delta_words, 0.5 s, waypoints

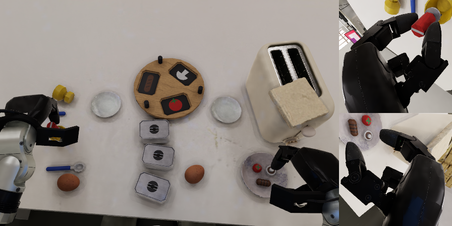R 236 562 128, -26 96 -3, -10 0 99, 39, tips 4 61 132, 1 110 128, -40 44 61. L -287 588 258, 1 100 -2, -5 -2 -100, 18, tips -2 -75 129, -2 -99 132, -41 -42 56. Camera 677, 0 89 45, 100 0 0

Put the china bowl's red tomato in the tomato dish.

R tipaway 0 close 4t500499500i500501500 L right 1 up 4 away 1 tipaway 1 cw 1 close 18i500500500
